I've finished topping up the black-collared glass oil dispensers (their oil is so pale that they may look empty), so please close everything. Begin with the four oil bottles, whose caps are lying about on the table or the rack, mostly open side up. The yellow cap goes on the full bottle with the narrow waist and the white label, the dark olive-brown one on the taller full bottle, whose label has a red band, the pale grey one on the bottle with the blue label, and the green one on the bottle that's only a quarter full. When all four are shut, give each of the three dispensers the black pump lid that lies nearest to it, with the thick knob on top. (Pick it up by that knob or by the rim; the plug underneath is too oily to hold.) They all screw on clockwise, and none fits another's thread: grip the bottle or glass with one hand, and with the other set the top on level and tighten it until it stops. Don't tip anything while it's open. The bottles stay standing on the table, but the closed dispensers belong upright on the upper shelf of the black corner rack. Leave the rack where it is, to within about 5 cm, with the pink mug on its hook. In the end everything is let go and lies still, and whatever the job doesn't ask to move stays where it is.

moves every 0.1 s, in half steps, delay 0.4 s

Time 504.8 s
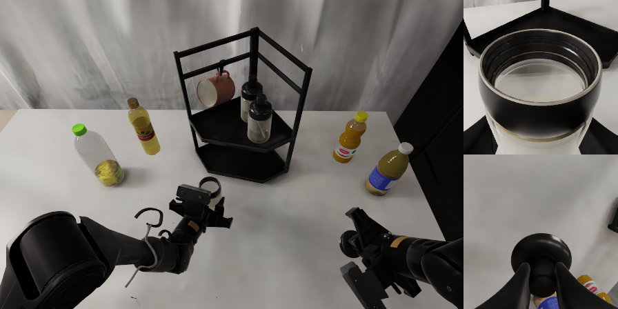C552 R559636297493589544443460572022 L484662340530547583594501465062

L584442462517524487490
L588442462517524487490
L590440462517524485490
L590442460517524485490
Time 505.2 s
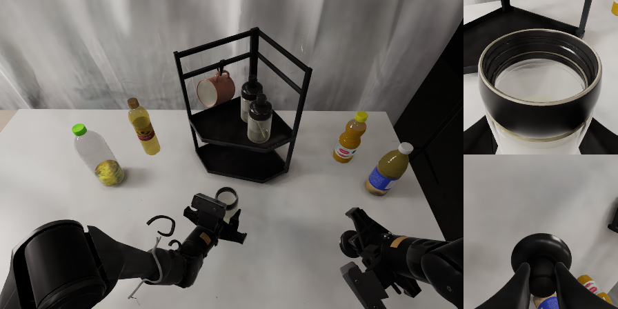C552 R559636297493589544443460572022 L496662332541547578588501453062

L590446460515524485490
L590450458513524485490
L590454456513526485490
L590454454513526485490
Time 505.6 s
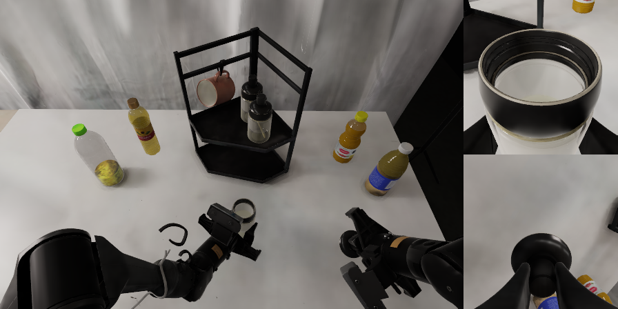C552 R559636297493589544443460572022 L507661323552546572581500441062

L590454452513526485490
L590452450513524485490
L590454450511524485490
L590456450511524483490
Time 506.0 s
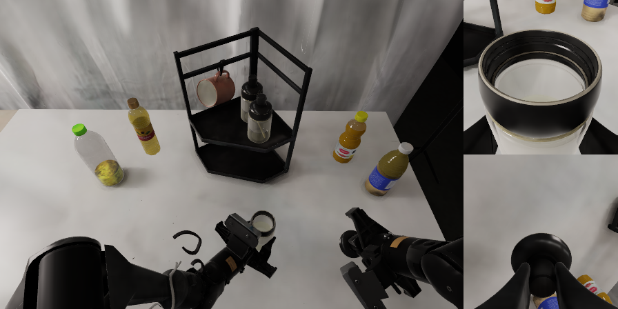C552 R559636297493589544443460572022 L518660314562546564572500431062

R488504501494492498500 L578478458511520483490
R476506499490484496500 L567500467511516483490
R458508498484474495500 L549506484511508481490
R444516498478468491500 L538498498509504480490
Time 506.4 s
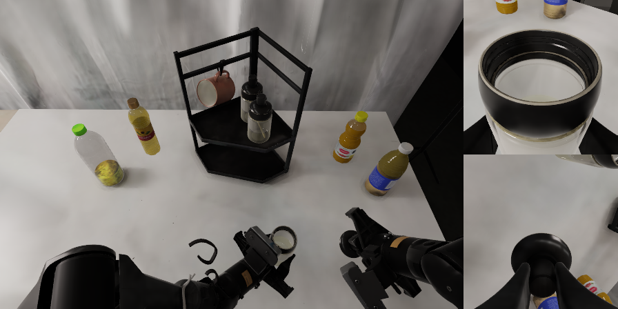C552 R559636297493589544443460572022 L530661304570546555562500422062

R436520497474464491500 L532482507509500478490
R434520495471464489500 L532472509509500478490
R438520493473466489500 L524482505507500484490
R444518492478470491500 L518494499504502490490
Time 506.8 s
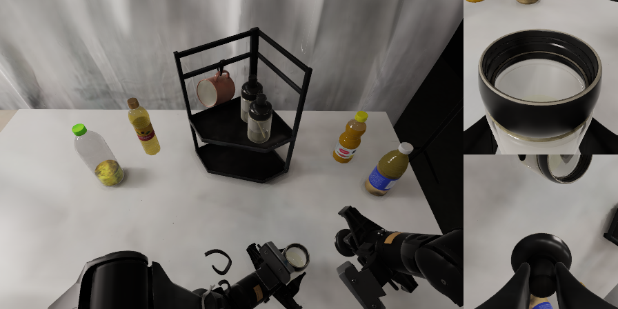C552 R555636298491591541436464567022 L535670298573548549555501417062

R454518492480474491500 L514502497502502496490
R472512491486484495500 L512500495
R478512491488486495500 L512500495
R480510491488488495500 L510500496
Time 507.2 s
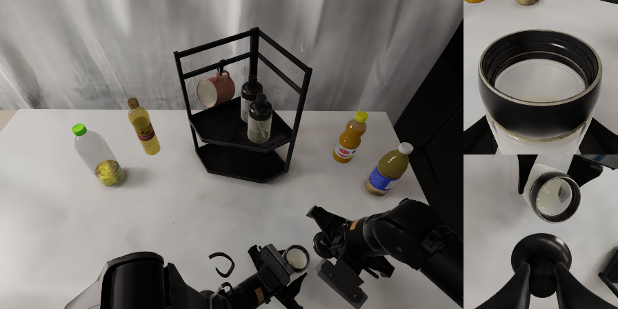C552 R545639298490596526422477557022 L537671298574544550556500417062

R478510491488488497500 L510500496
R480510491490488496500 L510500496
R482512491490488496500 L510500496
R482512493490488494500 L508500496
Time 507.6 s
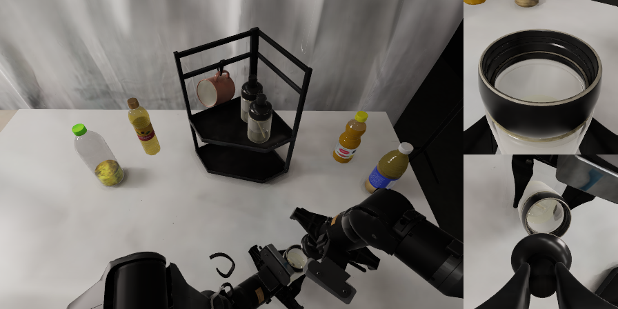C552 R539640298491598519416482550022 L537671298575544550556500417062

R482510493490490494500 L506500498
R488508493490492496500 L504500498
R494508492492496498500
R498508492494498498500
